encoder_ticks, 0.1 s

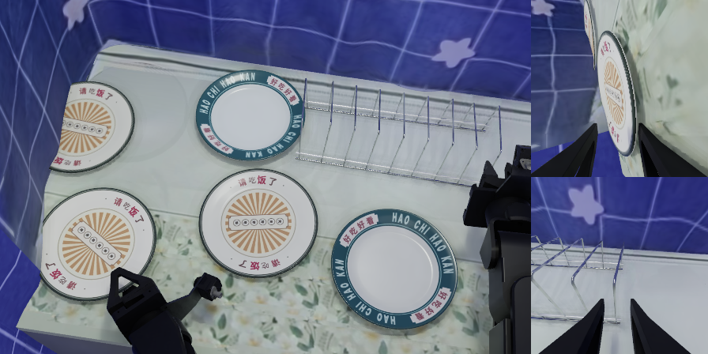R joints -13 7 0 -80 -4 1 25, 555 -250 86, 93 -2 -38, 1 -100 6, 25. L joints -12 -9 -21 95 -68 2 -64, 327 253 26, 67 66 -35, -24 -25 -94, 39. Camera 110 19 811, 47 7 -88, 15 -99 0
1903,2131,2052,1142,2006,2061,2329,25,1909,1951,1810,3124,1274,2067,1320,39

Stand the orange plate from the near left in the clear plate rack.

1903,2131,2052,1142,2006,2061,2329,26,1919,1946,1820,3115,1281,2068,1325,40
